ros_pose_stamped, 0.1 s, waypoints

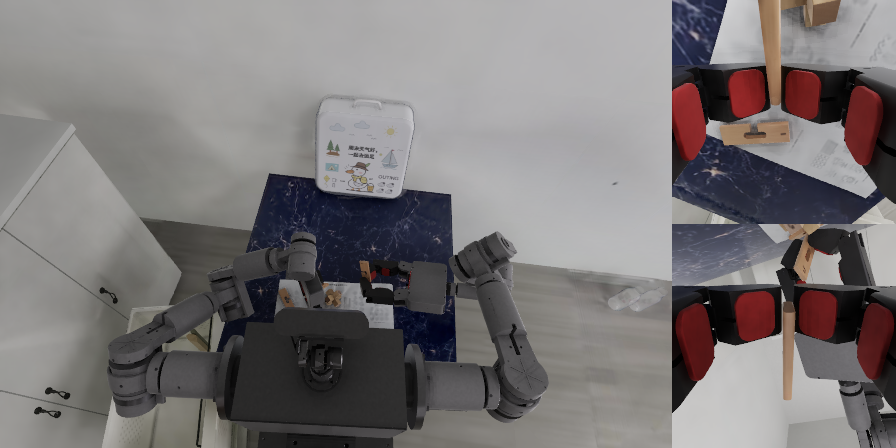R 389 -90 136, 16 97 -17, -94 20 28, 1. L 347 76 36, 4 2 -100, -93 -36 -4, 2. Camera -156 -29 1333, 54 2 -84, 4 -100 1
right_pose: {position: {x: 0.3891, y: -0.0904, z: 0.1364}, orientation: {x: -0.407, y: 0.647, z: 0.483, w: 0.427}}
right_gripper: {position: 0.0014}
left_pose: {position: {x: 0.3472, y: 0.0760, z: 0.0360}, orientation: {x: -0.826, y: 0.564, z: -0.012, w: 0.018}}
left_gripper: {position: 0.0018}

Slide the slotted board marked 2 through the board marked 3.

right_pose: {position: {x: 0.3890, y: -0.0905, z: 0.1362}, orientation: {x: -0.407, y: 0.647, z: 0.482, w: 0.429}}
right_gripper: {position: 0.0000}
left_pose: {position: {x: 0.3462, y: 0.0863, z: 0.0372}, orientation: {x: -0.827, y: 0.561, z: -0.011, w: 0.016}}
left_gripper: {position: 0.0000}
